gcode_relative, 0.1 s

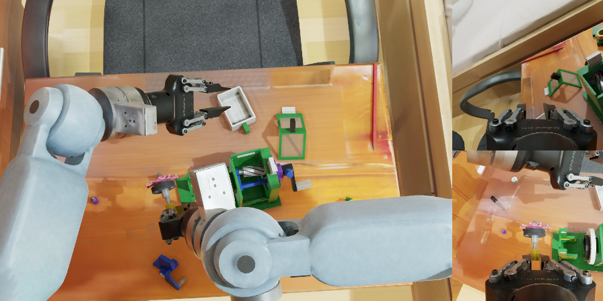R 318 69 149, 36 33 -87, 29 -93 -24, 14. L 505 -22 134, 32 -74 -60, -85 5 -52, 29. Camera 102 -2 1099, 31 -2 -95, -5 -100 0

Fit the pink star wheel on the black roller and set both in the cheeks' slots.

T1 G91 G1 X-1.0 Y3.7 Z-6.5 A0.2 B0.8 C-1.1 S0.0
T2 G91 G1 X0.0 Y0.0 Z0.0 A0.0 B0.0 C0.0 S30.1
